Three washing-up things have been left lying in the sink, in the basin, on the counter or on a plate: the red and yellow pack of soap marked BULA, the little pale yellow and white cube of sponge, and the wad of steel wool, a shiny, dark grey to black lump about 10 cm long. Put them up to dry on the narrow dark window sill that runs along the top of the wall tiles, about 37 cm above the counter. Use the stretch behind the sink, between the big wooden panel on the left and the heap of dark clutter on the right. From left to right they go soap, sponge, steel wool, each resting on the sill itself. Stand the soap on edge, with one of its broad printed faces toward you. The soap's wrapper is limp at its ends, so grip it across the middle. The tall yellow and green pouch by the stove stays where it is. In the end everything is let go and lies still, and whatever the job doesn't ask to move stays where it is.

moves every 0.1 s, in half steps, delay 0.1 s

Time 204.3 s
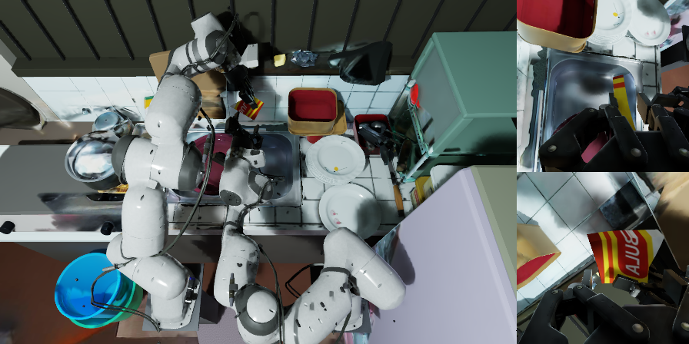C562 R488732434514514598424439519087e496716264 L495729443545585473499471404032e438664344

R492514556493498494500
R491514552493496496500
R492512548495496496500
R492512541495496496500
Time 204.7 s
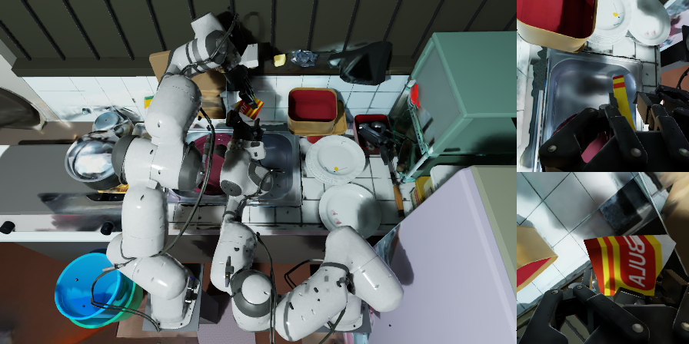C562 R489733442514514598423439520087e493716273 L495729443545585473499471404032e438664344

R492510535495496496500
R490510528493496496500
R489508522493496496500
R490506514493496496500
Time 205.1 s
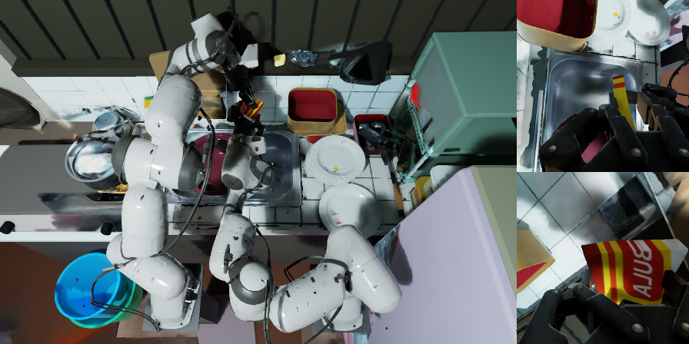C562 R489734447514514598423439520087e491715278 L495729443545585473499471404032e438664344

R490506507495496496500
R489506503495496496500
R489506501495496494500
R490504499495496494500
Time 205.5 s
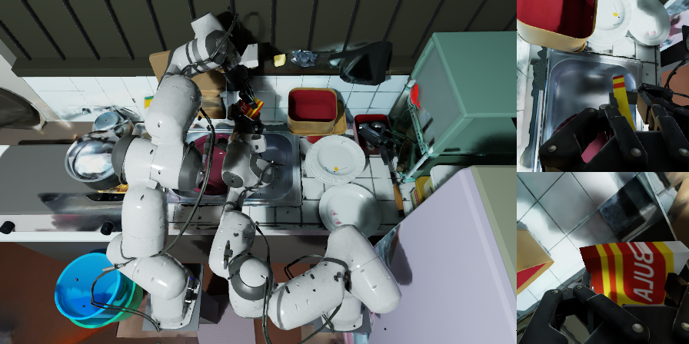C562 R489734448514514598423439519087e491715279 L495729443545585473499471404032e438664344

R492504500495496496500
R492504500495498496460
R492504500495498496460
R492504500495498496460
R496504501493498496460
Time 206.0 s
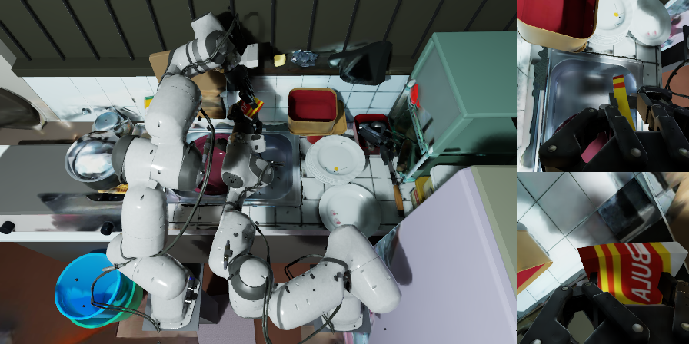C562 R489734448513514598423439519072e491715279 L495729443545585474499471404032e438664344

R496504501493498496460 L499500496
R496504501493498496460 L499500496
R496504501493498496460 L499498496
R496504501493498496490 L499500496
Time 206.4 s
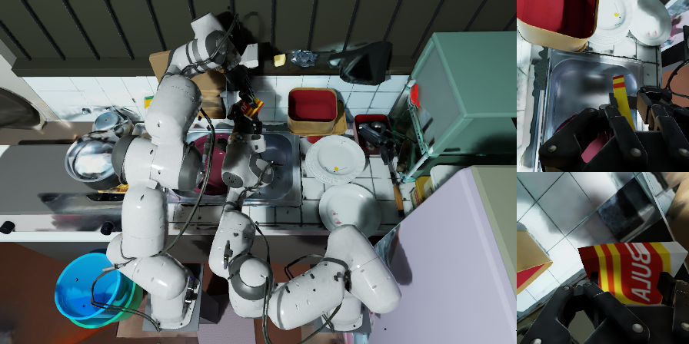C562 R489734448513514598423439519072e491714280 L495729443545585474499471404032e438664344

R496504501495498496490 L499498496
R498504501495498494490 L501498496
L504498495
L504496495
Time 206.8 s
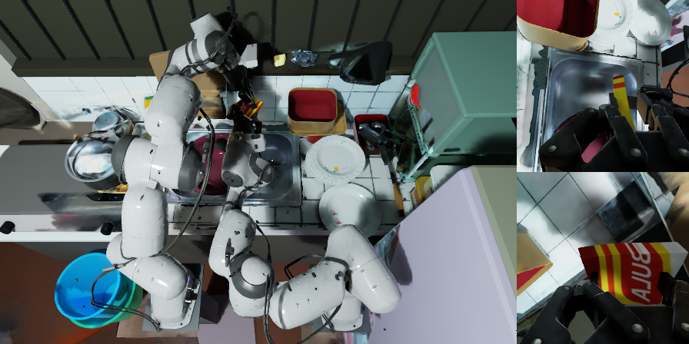C562 R488734448512516598423439520072e491712280 L495730443545585474500471404032e438664344

L504496495
L504498495
L504498495
L504498495
L504496495
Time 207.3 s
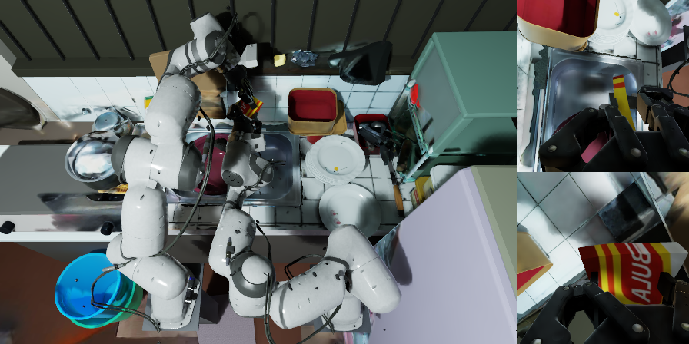C562 R488734448512516598423440520072e492712280 L495730443545585474500471404032e438664344

L506496495
L506496493
L506496493
L506496493
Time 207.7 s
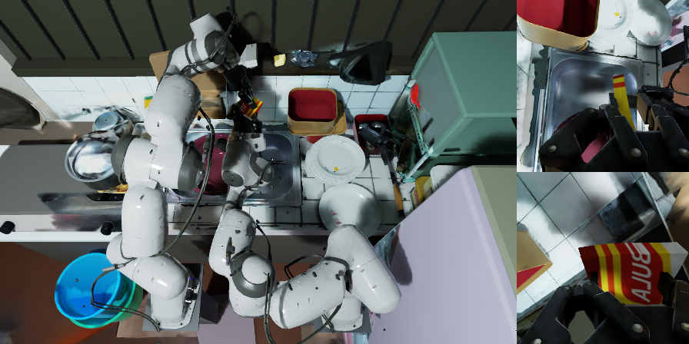C562 R488734448512516598422441520072e492712280 L495730444545585474500471404032e438664344

L506496493
L506496493
L506496493
L506496493499502502527
L504496493499502502527
L504496493499502502527
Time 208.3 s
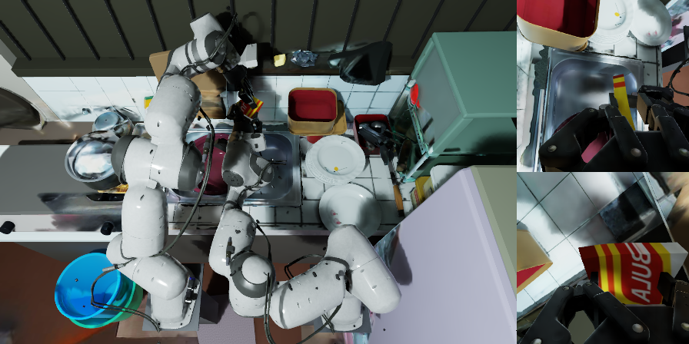C562 R489735448513517598420443520072e492712280 L495730443545585474499471404040e438664344

R496498499 L501498496499502502520
R496494499502502507490 L494500500499500502511
R498492499502502507490 L486504506
R499492498502502507490 L481504507
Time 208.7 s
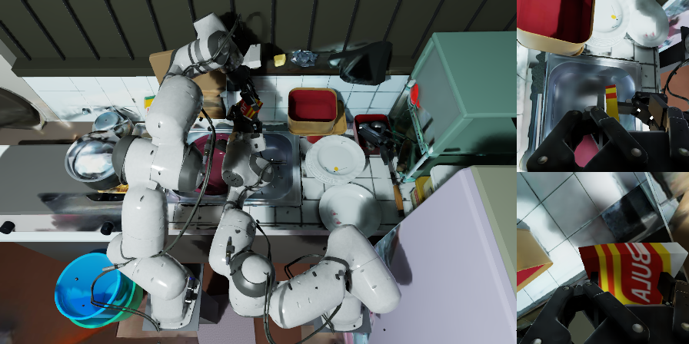C562 R488736448512517598420444520072e492712280 L498729442545585473498471404060e439664344

R501492498502502507490 L481504507
R502492499502502507490 L481504507
R502492499502502507490 L481504507
R502492499502502507490 L481504507
R502492499502502507490 L483504508
R502492499502502507490 L486504506
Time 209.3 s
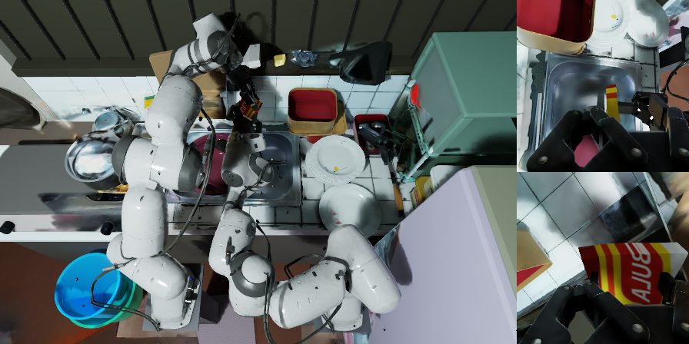C562 R488736448512517598420444520072e492712280 L497729442545585473499471404060e438664344

R502492499502502507490 L488500507
R502492499502502507490 L490496505
R502494499 L485482510
R501496498 L479470515
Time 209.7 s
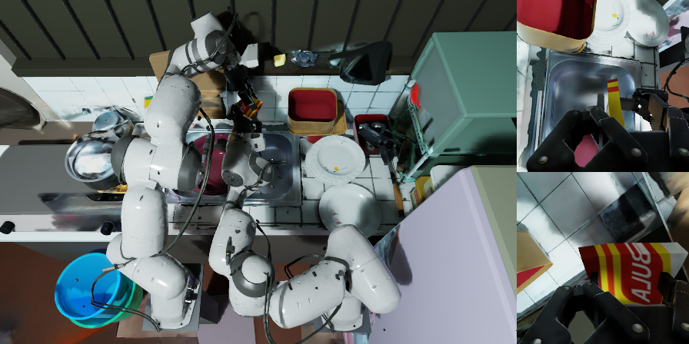C562 R488735448512517598422441520072e492712280 L495728442545585473499470405060e437664344

L464438525
L450412535
L428392533501502502500
L412386530503506503500
